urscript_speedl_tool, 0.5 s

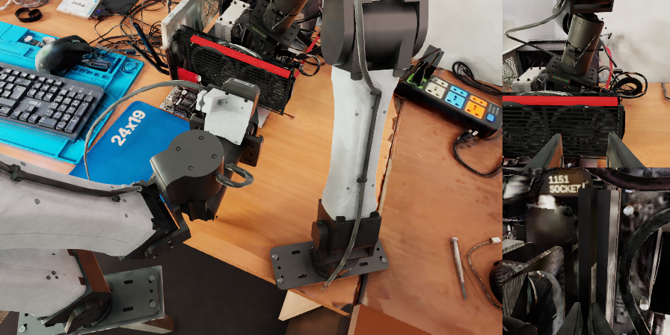R 56 498 595, -28 94 22, 87 34 -37, 7. L 18 375 327, 33 1 94, 94 1 -33, 29. Camera 564, 6 87 49, 100 -7 0

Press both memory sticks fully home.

speedl(in_tool([0.009, -0.012, -0.012, 0.04, 0.05, -0.03]), a=5) # right
rq_move(255) # right
speedl(in_tool([0.000, 0.000, 0.000, 0.00, 0.00, 0.00]), a=5) # left
rq_move(177) # left
